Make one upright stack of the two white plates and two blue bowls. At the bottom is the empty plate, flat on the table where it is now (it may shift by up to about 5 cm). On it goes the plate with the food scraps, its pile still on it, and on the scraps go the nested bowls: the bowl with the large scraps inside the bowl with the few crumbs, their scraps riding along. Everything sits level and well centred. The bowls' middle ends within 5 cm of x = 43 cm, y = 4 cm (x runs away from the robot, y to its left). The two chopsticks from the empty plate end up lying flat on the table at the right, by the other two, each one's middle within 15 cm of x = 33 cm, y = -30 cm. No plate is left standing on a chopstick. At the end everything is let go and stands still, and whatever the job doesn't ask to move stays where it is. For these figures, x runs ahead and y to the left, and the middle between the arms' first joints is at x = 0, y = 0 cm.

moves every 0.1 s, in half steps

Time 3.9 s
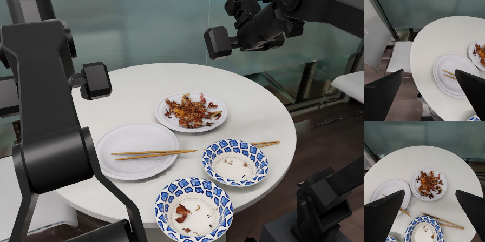C536 R526566408464564568589502546086 L438575365467568565590503543087

R493506501499496497500
R472524507494486490500
R446550512488474479500
R420576510483460470500
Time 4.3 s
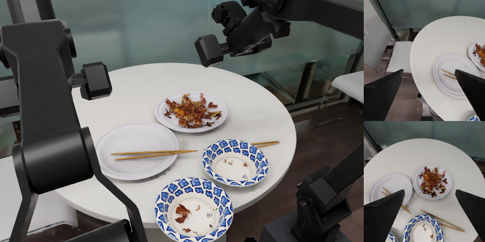C536 R519573409462571559582497556086 L438575365467568565590503543087

R401596503482448464500
R391614492479440461500
R386630478477434460500
R391636463477434460500
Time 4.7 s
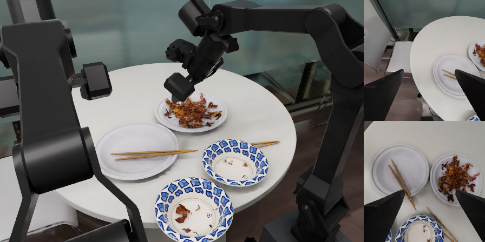C536 R498598406465588531549490586086 L438575365467568565590503543087

R401636452479434465500
R415626446482438469500
R435610446484448474500
R456584454487460481500
